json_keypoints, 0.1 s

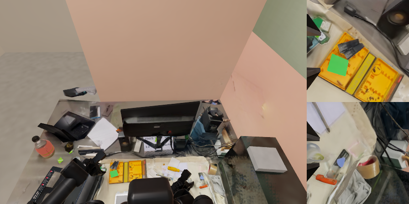R 265 -289 73, 40 -67 -63, -78 -61 15, 36. L 344 322 137, 23 -30 -92, -79 -61 0, 54. Camera -58 -2 1253, 68 -4 -73, -4 -100 2
{"right": {"points": [217.3, -208.7, 148.2, 287.2, -271.7, 68.6, 243.3, -306.1, 77.3]}, "left": {"points": [315.5, 358.1, 247.6, 314.5, 299.4, 136.6, 372.8, 344.3, 136.8]}}

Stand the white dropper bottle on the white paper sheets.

{"right": {"points": [217.2, -209.5, 169.6, 273.5, -283.7, 93.3, 257.9, -295.9, 96.3]}, "left": {"points": [315.5, 358.0, 247.5, 314.2, 299.2, 136.6, 373.0, 344.4, 136.7]}}
